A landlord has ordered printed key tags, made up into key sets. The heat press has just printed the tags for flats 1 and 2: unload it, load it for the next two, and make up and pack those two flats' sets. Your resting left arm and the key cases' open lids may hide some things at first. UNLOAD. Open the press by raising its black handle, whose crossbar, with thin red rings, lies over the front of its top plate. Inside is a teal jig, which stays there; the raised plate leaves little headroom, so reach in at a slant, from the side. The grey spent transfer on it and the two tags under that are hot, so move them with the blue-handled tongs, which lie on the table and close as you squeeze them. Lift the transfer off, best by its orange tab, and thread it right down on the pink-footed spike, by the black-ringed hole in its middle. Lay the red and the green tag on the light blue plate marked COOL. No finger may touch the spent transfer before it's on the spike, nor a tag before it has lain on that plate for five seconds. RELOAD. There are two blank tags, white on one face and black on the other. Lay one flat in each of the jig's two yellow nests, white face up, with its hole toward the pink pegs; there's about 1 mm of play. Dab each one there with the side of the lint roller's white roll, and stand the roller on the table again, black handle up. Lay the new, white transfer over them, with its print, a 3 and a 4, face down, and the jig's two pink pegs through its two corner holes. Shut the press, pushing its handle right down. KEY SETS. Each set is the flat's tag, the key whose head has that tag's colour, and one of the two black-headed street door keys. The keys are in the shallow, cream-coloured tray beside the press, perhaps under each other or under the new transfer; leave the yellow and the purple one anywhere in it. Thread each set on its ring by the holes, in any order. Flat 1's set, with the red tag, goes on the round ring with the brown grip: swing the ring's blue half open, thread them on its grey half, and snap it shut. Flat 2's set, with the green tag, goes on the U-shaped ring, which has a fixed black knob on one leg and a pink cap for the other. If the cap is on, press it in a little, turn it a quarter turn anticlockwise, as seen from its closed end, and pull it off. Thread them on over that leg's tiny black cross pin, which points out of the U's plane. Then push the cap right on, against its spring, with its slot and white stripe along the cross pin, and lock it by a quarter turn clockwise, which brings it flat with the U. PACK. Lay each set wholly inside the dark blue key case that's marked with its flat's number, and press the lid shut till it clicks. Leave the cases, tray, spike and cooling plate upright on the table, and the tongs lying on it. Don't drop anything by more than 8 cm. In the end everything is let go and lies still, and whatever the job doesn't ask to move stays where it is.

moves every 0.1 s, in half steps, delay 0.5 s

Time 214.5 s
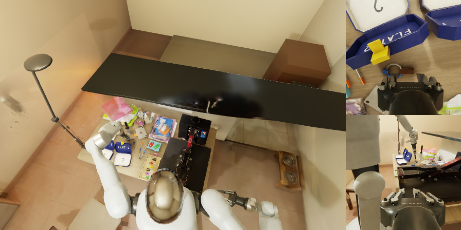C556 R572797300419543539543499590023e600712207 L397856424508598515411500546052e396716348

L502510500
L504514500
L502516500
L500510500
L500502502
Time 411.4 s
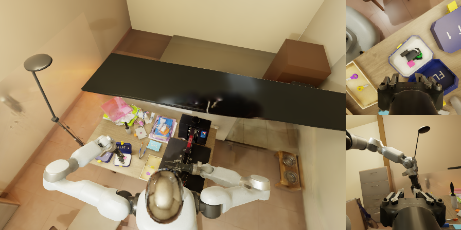C556 R487794346401489514512515598026e629757297 L400837377519598509431507572044e359709301

L499486516498466500500
L501488514496466500500
L505486516496466498500
L503486516498466498500e523462525
L499488516498466500500e529452531
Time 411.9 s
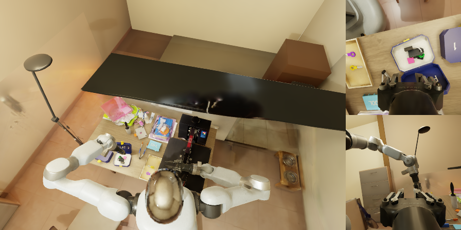C556 R487794346401489514512515598026e629757297 L400834381517598512411510545044e360707303

L495486516496466502500
L499488514496464500500
L499486518498464500500
L499486518498466500500e527468525
L499486520498466500500e529466525
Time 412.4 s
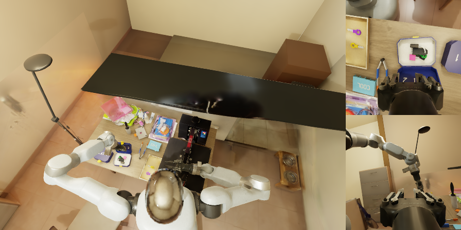C556 R487794346401489514512515598026e629757297 L401831385514598514402512513044e363702306

L495486520498464500500
L497486518498464500500
L497486518498466500500
L499490514500482500500
L498498508
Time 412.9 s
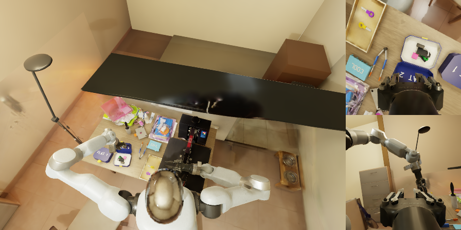C556 R487794346401489514512515598026e629757297 L401828388510598514403513479044e368695311

L500500504
hold
hold
hold
hold
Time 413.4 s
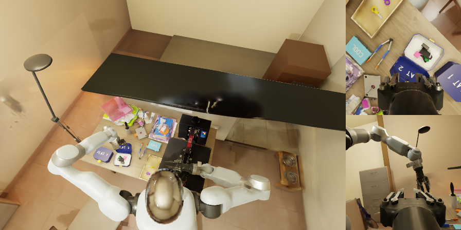C556 R487794346401489514512515598026e629757297 L401825391507599514411513455044e371692314

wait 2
Le483520489
Le467544477
Le461556474
Le463560474
Le461568470
L494498500e460576466
L490496500e462582466
